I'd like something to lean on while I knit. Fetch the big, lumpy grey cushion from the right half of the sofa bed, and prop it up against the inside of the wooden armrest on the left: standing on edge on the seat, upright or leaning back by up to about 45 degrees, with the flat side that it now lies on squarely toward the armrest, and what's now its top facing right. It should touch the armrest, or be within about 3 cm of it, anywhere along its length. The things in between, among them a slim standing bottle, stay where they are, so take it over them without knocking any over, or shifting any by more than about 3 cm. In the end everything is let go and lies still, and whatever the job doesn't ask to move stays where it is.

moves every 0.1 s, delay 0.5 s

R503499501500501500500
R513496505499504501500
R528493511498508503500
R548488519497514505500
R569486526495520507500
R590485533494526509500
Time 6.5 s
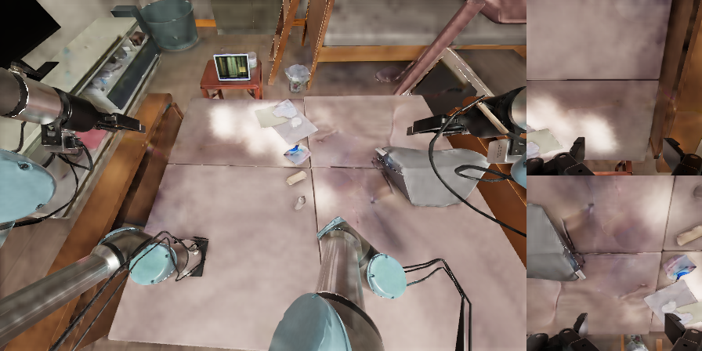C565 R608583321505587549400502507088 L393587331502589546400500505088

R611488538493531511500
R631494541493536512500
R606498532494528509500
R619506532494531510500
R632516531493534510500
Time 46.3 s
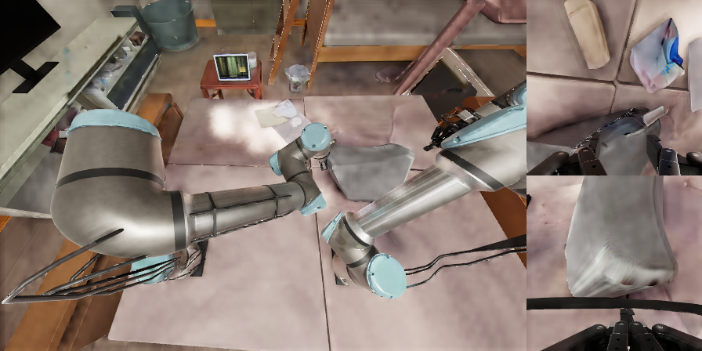C565 R687650351460590483497517599001 L563650342540586531482474595057

R499522500 L501524501
R498522499 L501525501
R498523499 L501525501
R498521499 L501524501
R496521499 L503523501
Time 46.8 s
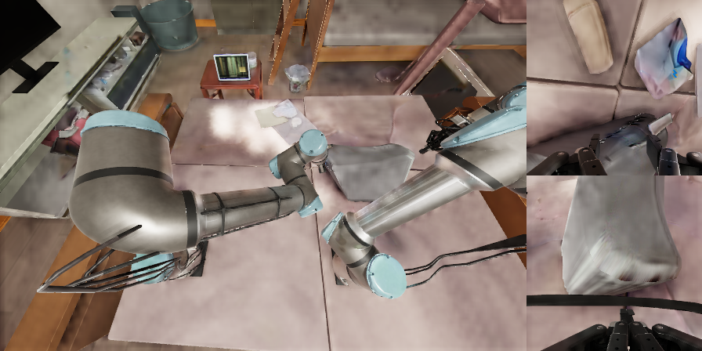C565 R687656351460590483497517599001 L563657342540586531482474595057

R493521499 L505523501
R492521499 L507522501
R491520499 L508520501
R491518499 L508518501
R491517499 L508516501
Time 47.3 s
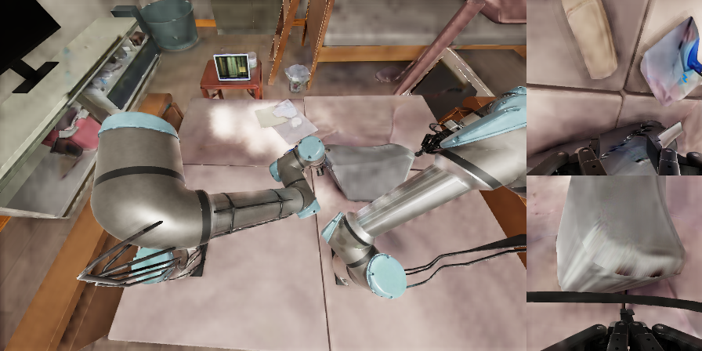C565 R686663351460590483497517599001 L564664342540586531482474595057

R491515499 L508514501
R493512499 L506511501
R492509499 L507509501
R491507499 L508506501
R490505499 L509505501
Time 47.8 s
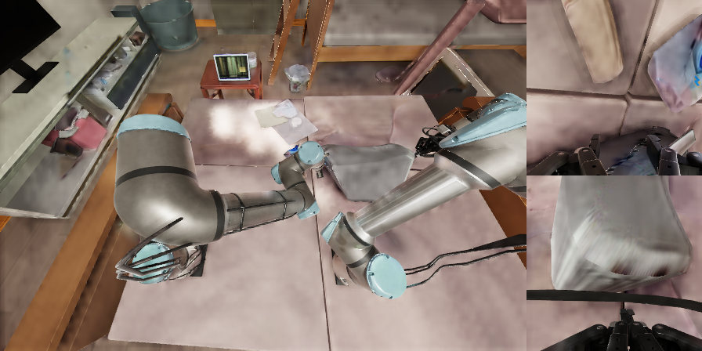C565 R684668351460590483497517598001 L566670342540586531482474595057

R490504499 L509504501
R490502499 L509503501
R491501500 L508502501
R492500500 L507502501
R493500500 L507501500
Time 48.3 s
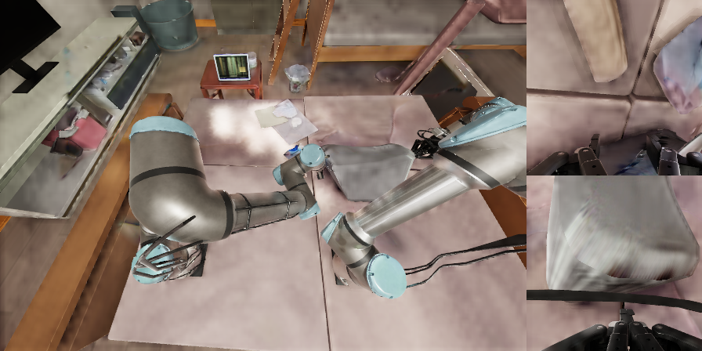C565 R682672351460590483497517598001 L568673342540586531482474595057

R493499500 L506501500
R494499499 L506501500
R494498499 L505501501
R494498499 L505500501
R495498500 L505500501
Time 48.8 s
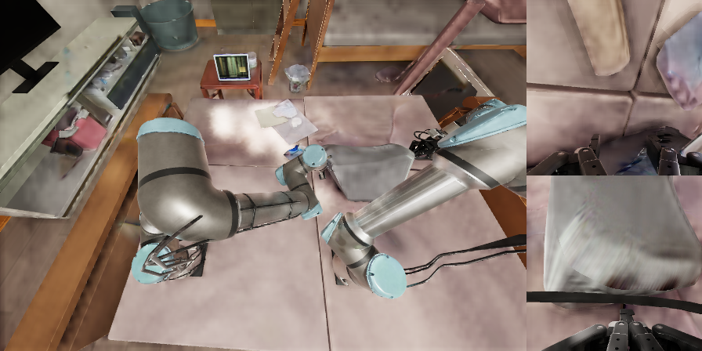C565 R680673351460590483497517598001 L570674343540586531482474595057

R495498500 L505500500
R495498500 L504500500
R494498500 L504500500
R494499500 L504500500
R494499500 L505500500
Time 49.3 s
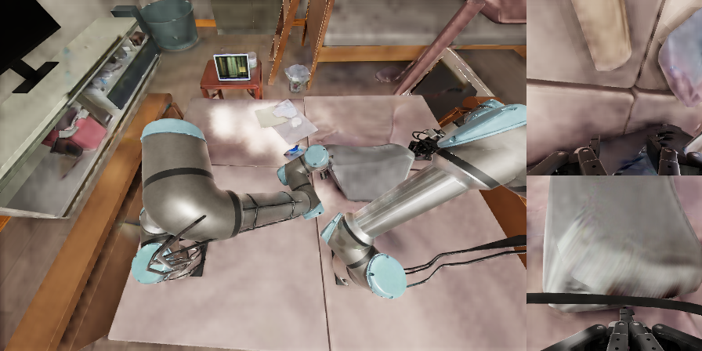C565 R678673350460590483497517598001 L572674343540586531482474595057

R493499499 L505500500
R493499499 L505500500
R493498499 L505500500
R494498500 L504500499
R494498500 L504499499
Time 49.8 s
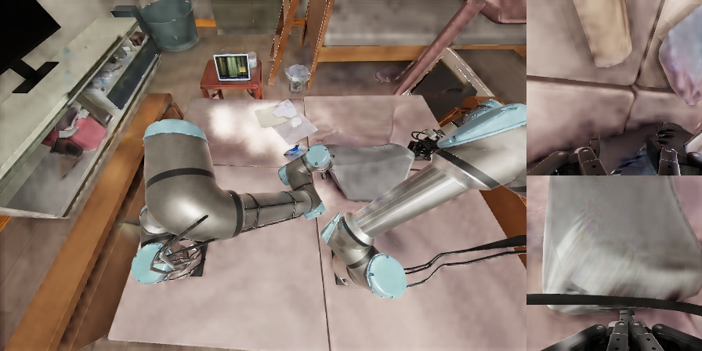C565 R678673350460590483497517598001 L573674343540586531482474595057

R494498500 L503499498
R494498500 L503499498
R494498500 L503499498
R494499500 L503499498
R494499500 L503499498
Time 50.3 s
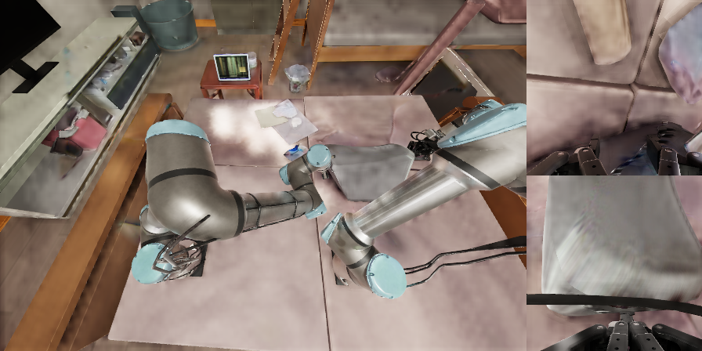C565 R677673350461591483497517599001 L573675343540586532482474595057

R494499500 L503499498
R494499500 L503499498
R494499500 L503499498
R494499500 L503499498
R494499500 L503499498
R494498500 L503499498
R493492500 L503493498
R493487500 L502487498
R493481500 L502481498
R492476500 L502476498
R493474501 L502471499
R493473501 L502469499
R493473501 L502469499
R493473501 L502469499
R493478501 L502474499
R492478501 L501474500
R492478501 L500474500
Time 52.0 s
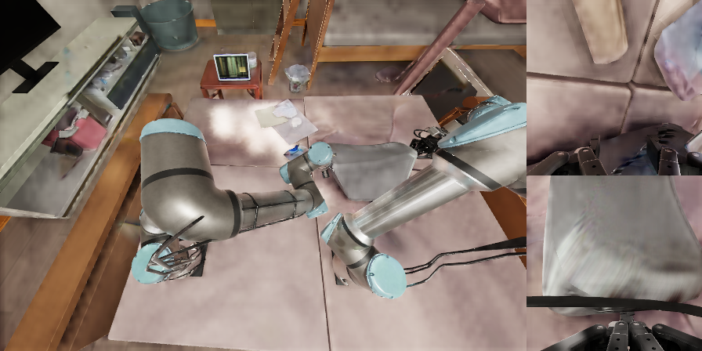C565 R677668350461590483497517598001 L573670343539587531482474595057

R491476501 L500472500
R490475501 L499471500
R490474501 L499470500
R489473501 L498470500
R489473501 L498469500
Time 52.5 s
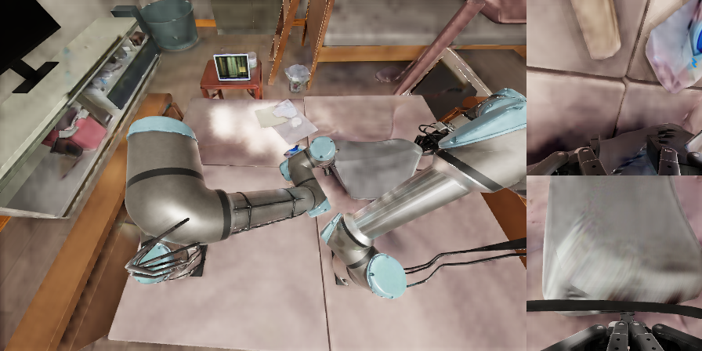C565 R676661350461590483497517598001 L572664343539587531482474595057

R489473501 L498469500
R490479501 L499475499
R489479501 L498475499
R488479501 L497475499
R487477502 L496474500
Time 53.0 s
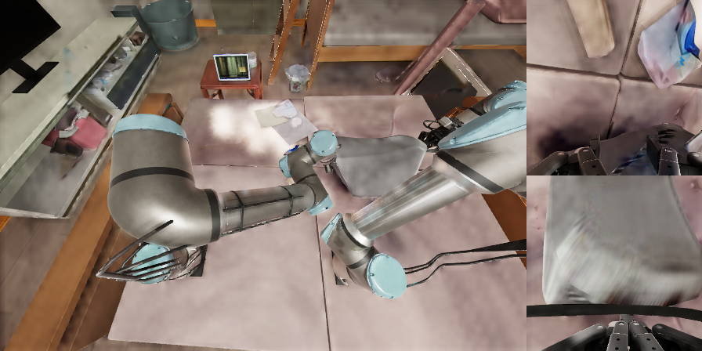C565 R675655350461590483497517598001 L571657344539587531482474595057

R486476502 L495472500
R485475502 L494472500
R485474502 L494471500
R485474502 L494471500
R485474502 L494471500
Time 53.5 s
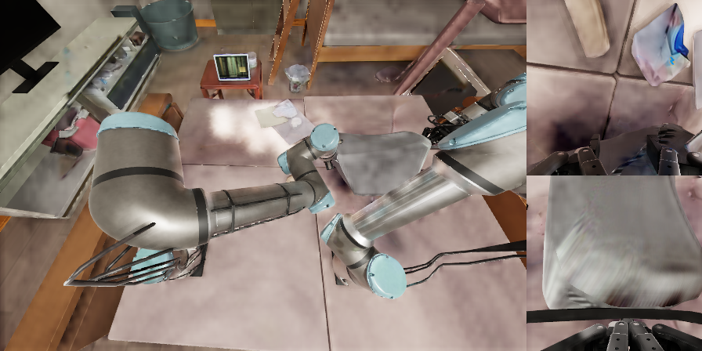C565 R673649351461590483497517598001 L569651344539587531482474595057

R487479501 L496476500
R485480501 L494477500
R484481501 L493478500
R482480502 L491477500
R480479502 L489476500
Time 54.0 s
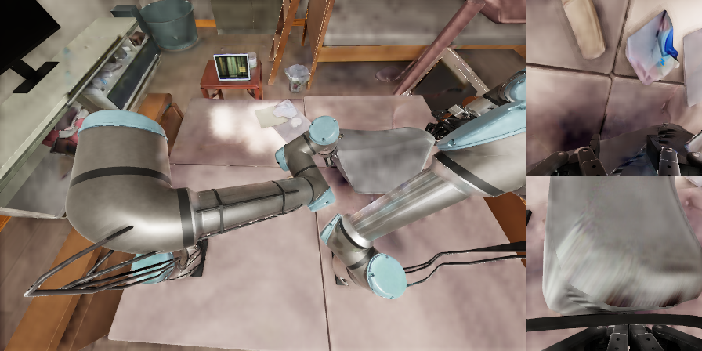C565 R671642351461590483497517598001 L566644344539586531482474595057

R479478502 L488476500
R478477502 L487476500
R478477502 L487476500
R478477502 L487476500
R478480502 L487478500
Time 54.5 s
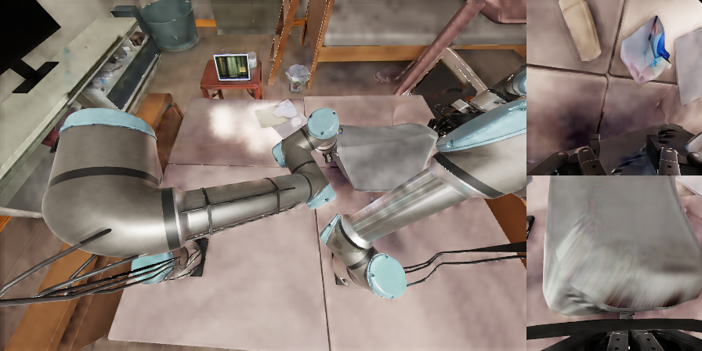C565 R668637351461590483497517598001 L564639345539586532482474595057

R478483502 L487481499
R478485502 L487484499
R479487502 L487486499
R479489501 L488488499
R480491501 L489489499
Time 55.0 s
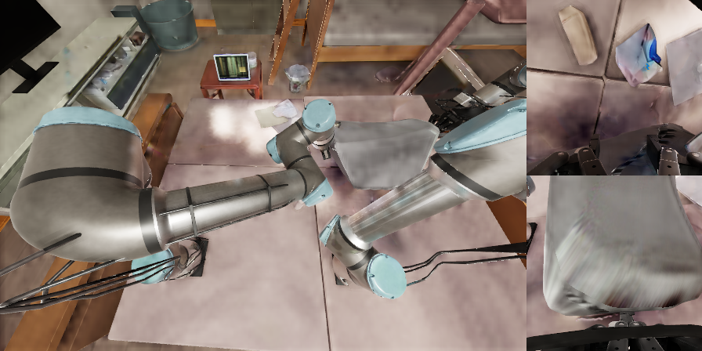C565 R663631352461590483497517598001 L559633345539586532482474595057

R482492501 L491490499
R483492501 L492491499
R484493500 L493492499
R485493500 L494492499
R486494500 L494493499
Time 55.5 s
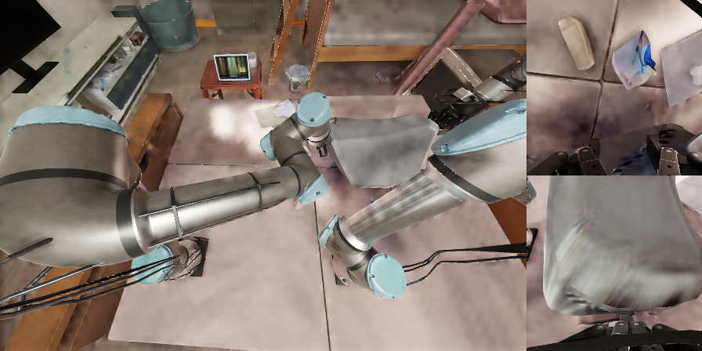C565 R659627353461591483497517598001 L555629346539586532482474595057

R486494500 L495493499
R487495500 L496493499
R488495500 L496493499
R488495500 L497494499
R489496500 L498494499
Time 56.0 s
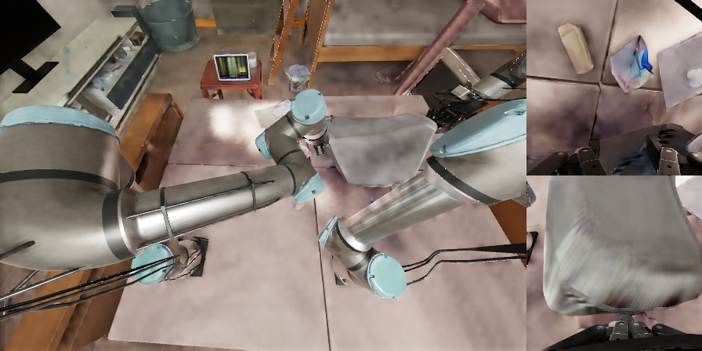C565 R656626353461591483497517598001 L552628346539586532482474595057

R489496500 L498494499
R489496500 L498494498
R489496500 L498494498
R489496500 L498494498
R489496500 L498495498
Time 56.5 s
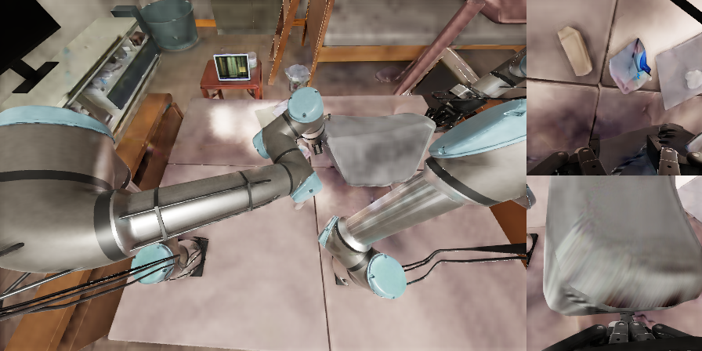C565 R654625353461591483497517598001 L550627346539586532482474595057

R490496500 L498495499
R490496500 L499495499
R490496500 L499495499
R490496500 L499494498
R491496500 L499495498
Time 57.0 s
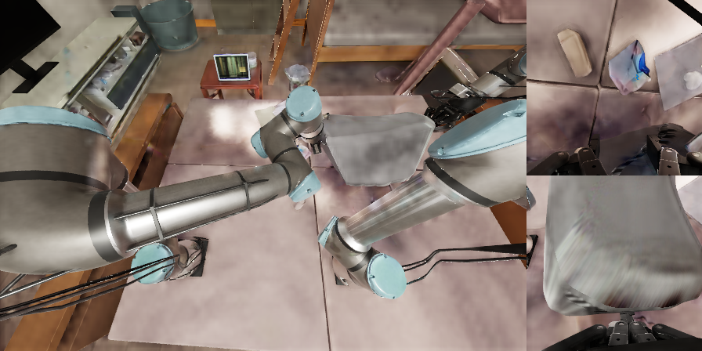C565 R653624353461591483497517598001 L549626346539586532482474595057

R491497499 L500495498
R492497499 L501496498
R493497499 L501496498
R493498499 L502496498
R493498500 L502496498
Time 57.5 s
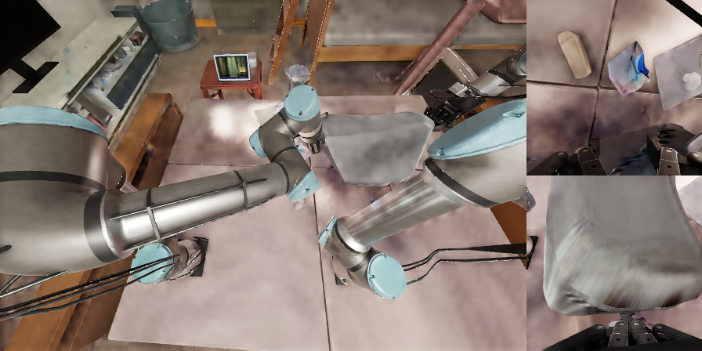C565 R652624354461591483497517598001 L548626347539586532482474595057

R493498500 L502496498
R493498500 L502496498
R493498500 L502496498
R493498500 L502496498
R493498500 L502497498
R494498500 L502497499
R494498500 L502497499
R494498500 L502496499
R488498500 L497496499
R482498500 L491496499
R476498500 L485496500500501499500
R473497500500501501500 L481496500
R471497500 L479496501
R470497500 L478496501
R469497500 L478496501500502499500
R469497500 L478495501
R475498500 L484495500
